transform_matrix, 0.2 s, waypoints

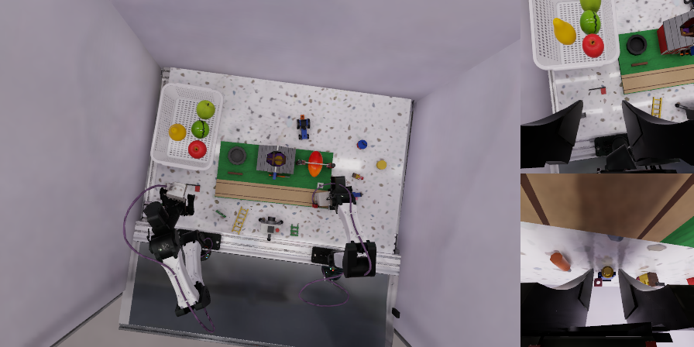R 276 -337 12, 7 -28 -96, 97 25 0, 40. L 205 338 238, 75 -9 -66, -12 -99 0, 67. Camera 274 52 1429, 4 1 -100, 13 -99 -1
right matrix: -0.240 0.968 0.070 0.276 0.926 0.250 -0.283 -0.337 -0.291 -0.003 -0.957 0.012; gripper: 0.040
left matrix: 0.651 -0.119 0.749 0.205 -0.075 -0.993 -0.093 0.338 0.755 0.004 -0.656 0.238; gripper: 0.067

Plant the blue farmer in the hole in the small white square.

right matrix: -0.237 0.969 0.078 0.276 0.926 0.249 -0.285 -0.337 -0.295 0.004 -0.955 0.015; gripper: 0.016
left matrix: 0.651 -0.120 0.750 0.205 -0.076 -0.993 -0.093 0.338 0.755 0.003 -0.655 0.238
